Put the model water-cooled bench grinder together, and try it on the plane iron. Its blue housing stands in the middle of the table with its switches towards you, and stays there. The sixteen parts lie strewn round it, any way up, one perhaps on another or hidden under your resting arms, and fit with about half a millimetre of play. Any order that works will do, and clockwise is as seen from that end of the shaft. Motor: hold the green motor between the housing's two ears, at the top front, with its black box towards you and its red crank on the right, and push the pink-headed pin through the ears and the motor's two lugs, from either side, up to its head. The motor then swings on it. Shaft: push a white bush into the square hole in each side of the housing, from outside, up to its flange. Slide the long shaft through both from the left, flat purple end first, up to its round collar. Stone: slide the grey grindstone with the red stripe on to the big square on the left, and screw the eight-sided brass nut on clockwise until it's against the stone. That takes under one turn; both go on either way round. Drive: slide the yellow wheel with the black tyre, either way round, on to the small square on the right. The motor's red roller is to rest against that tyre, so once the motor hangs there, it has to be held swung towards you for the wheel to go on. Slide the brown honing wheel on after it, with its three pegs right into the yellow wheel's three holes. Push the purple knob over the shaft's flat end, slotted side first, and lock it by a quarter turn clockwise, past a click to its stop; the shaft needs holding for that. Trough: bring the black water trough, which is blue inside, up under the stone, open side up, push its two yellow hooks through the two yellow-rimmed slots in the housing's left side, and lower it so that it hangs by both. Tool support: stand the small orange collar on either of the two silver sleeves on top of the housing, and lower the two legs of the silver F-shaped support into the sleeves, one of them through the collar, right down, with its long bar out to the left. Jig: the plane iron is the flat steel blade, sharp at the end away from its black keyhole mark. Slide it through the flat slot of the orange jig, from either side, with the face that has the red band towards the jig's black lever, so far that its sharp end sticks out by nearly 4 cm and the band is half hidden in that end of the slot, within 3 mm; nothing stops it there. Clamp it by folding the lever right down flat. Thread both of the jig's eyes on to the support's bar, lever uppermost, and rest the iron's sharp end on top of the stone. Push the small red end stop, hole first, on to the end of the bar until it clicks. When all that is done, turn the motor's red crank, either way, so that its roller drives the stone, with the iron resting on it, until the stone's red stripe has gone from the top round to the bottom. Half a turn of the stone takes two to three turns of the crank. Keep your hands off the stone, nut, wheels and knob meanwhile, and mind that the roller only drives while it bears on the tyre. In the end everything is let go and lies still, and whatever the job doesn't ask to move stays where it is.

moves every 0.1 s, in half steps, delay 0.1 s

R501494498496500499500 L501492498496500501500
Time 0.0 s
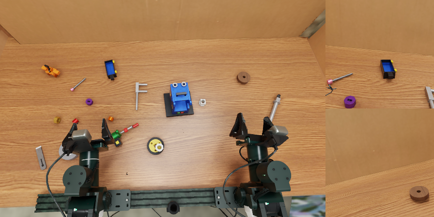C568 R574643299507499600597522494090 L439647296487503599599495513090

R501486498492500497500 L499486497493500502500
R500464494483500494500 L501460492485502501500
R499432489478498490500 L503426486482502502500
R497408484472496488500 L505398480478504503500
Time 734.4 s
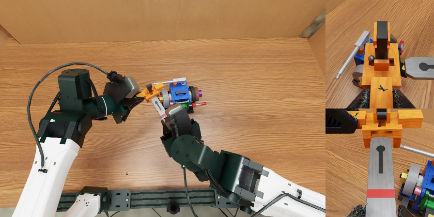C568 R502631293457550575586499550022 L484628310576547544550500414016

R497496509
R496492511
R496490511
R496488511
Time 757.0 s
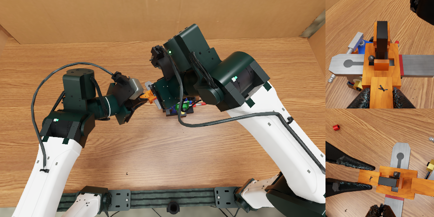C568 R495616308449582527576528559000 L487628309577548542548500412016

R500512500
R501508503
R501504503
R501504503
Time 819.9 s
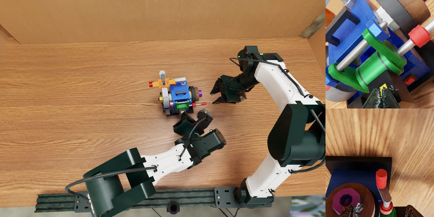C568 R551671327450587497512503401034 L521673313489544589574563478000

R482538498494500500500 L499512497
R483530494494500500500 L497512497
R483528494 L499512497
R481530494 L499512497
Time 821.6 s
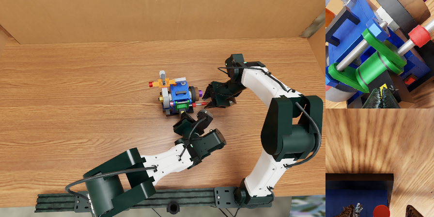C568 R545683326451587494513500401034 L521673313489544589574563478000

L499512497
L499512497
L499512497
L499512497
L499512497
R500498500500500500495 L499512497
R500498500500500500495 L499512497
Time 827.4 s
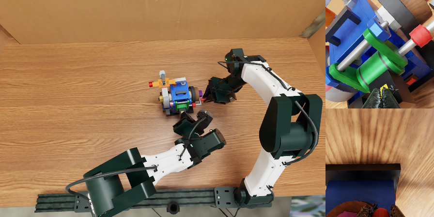C568 R544679329451587493512499401011 L521673313489543589574564478000

R507532486 L499510496
R508526482 L499510496
R508520477 L499510496
R507512475 L499510496
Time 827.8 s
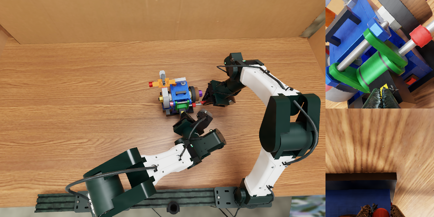C568 R544683327450586493512498401011 L521673313489543589574564478000

R508504475 L501512496
R507498473 L501510496
R508492471 L501510496
R507484473 L501510496
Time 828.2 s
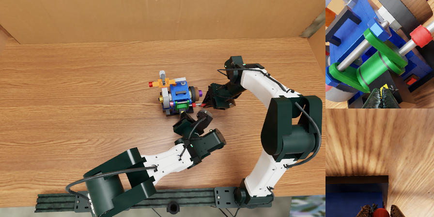C568 R545684325450586493512498401011 L521673313489543589574564478000

R506478477 L501510496
R506472483 L501510496
R505466485 L501510496
R503460491 L501510496
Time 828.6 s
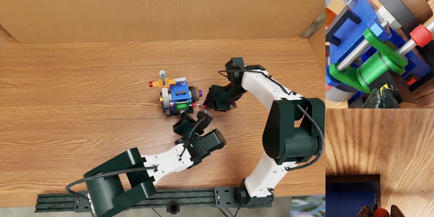C568 R545683322451587492512497401011 L521673313489543589574564478000

R503456499508498501500 L501510496
R499456508510498501500 L501510496
R495454515510498501500 L501510496
R494456523510498501500 L501510496
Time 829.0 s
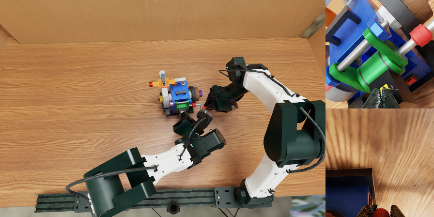C568 R545680320451587490511495401011 L521673313489543589574564478000

R495456532512498502500 L501510496
R495464539514498503500 L501510496
R495472545514498503500 L501510496
R495484547514498503500 L501510496
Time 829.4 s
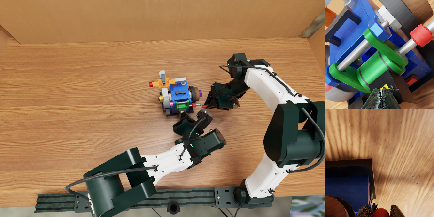C568 R545676321451587489511494401011 L521673313489543590574564479000

R496496543510498501500 L501510496
R496508530 L501510496
R497514528 L501510496
R498518525 L501510496
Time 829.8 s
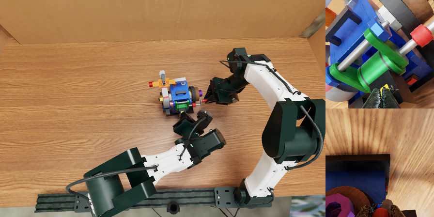C568 R544675326451587492512498401011 L521673313489543590574564479000

R497522522 L501510496
R499528516 L501510496
R499530510 L501510496
R501532504 L501510496
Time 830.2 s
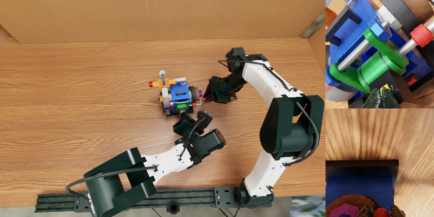C568 R544677329451587493512499401011 L520673313489543590574564479000

R501534498 L501510496
R504534493 L501510496
R506532487500500500500 L501510496
R508528484 L501510496
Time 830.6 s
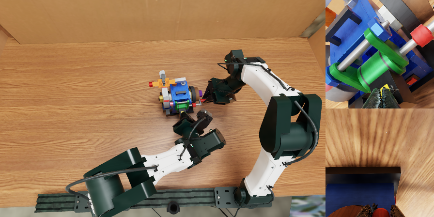C568 R544681329451587494512499401011 L520673313489543590574564479000

R507524479 L501510496
R508514477 L501510496
R508508475 L502510494
R509502474 L502510494
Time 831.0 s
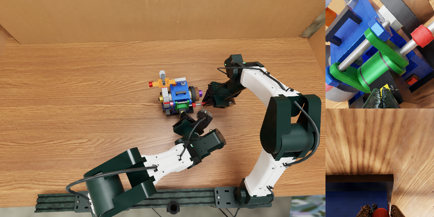C568 R544683326450586493512499401011 L520673313488543590574564479000

R510494472 L502510494
R510488472 L503510497
R508480475 L503510497
R506474481 L502510494
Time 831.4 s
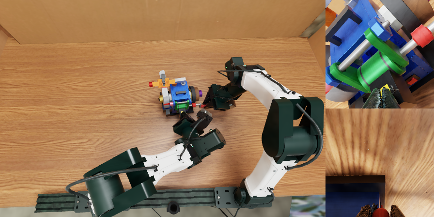C568 R545684324450586493511499401011 L520673313488543590574564479000

R506468483 L502510494
R505470487 L501510496
R503474492 L501510496
R501478496506500502500 L502510494
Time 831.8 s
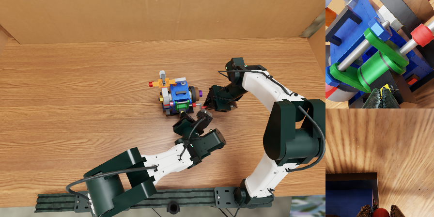C568 R545682322451587492511497401011 L520673313488543590574564479000

R503478497506500502500 L502510494
R503478497506500502500 L501510496
R501478496506498502500 L501510496
R503480499506498502500 L502510494
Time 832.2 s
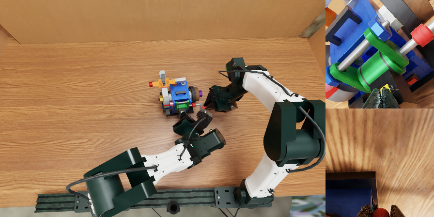C568 R545681321451587492511497401011 L520673313488543590574564479000

R501486503508498503500 L502510494
R501494504 L502510494
R501500504 L501510496
R501504504 L503510497
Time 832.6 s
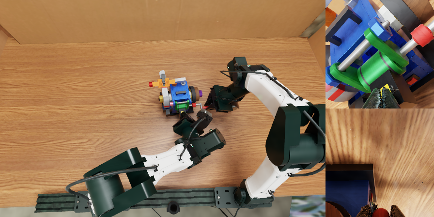C568 R545679320451587493512498401011 L520673313488543590574564479000

R501506504 L502510494
R501504504 L502510494
R501504504 L502510494
R501504503 L504510495
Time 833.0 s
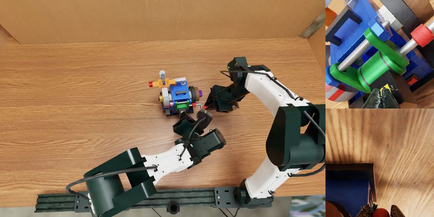C568 R545679320450587493512499401011 L520673313488543590574564479000

R501504503 L503510497
R501504503 L501510496
R501504503 L502510494
R501504503 L502510494
R497496503 L502510494
R495488502 L503510497
R496482507 L503510497
R494476513 L502510494
R494470519 L502510494
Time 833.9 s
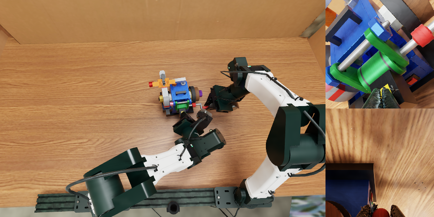C568 R545679320450586493513500401011 L520673313488543590574564479000

R493472525 L502510494
R492478529 L504510495
R493490527 L504510495
R494500519492500497500 L504510495
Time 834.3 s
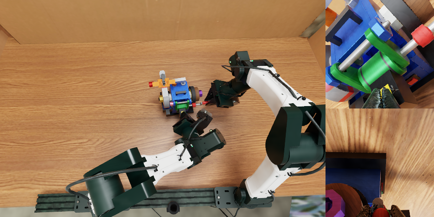C568 R545674324449586496513503401011 L520673313488543590574564479000

R494502519492500497500 L504510495
R494508519494500498500 L504510495
R494510517 L504510495
R493514514 L504510495
